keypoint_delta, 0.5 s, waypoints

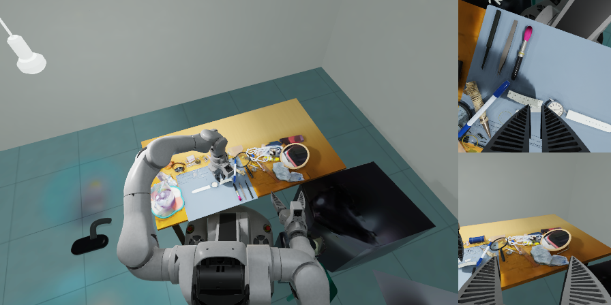R 237 1094 536, 0 39 92, 100 1 0, 119. L -65 1246 701, 1 100 0, -78 1 -63, 18. Camera 1287, -1 82 57, 100 2 0

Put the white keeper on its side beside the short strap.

L530506483501500504496500493
